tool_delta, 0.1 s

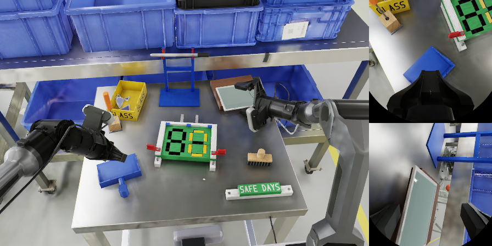R 175 686 720, -63 37 68, -25 -93 27, 85. L -203 628 464, 22 86 46, 90 0 -43, 0. Camera 736, -1 75 67, 100 2 0

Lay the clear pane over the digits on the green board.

R496501500501499499501 L500500500500500500500
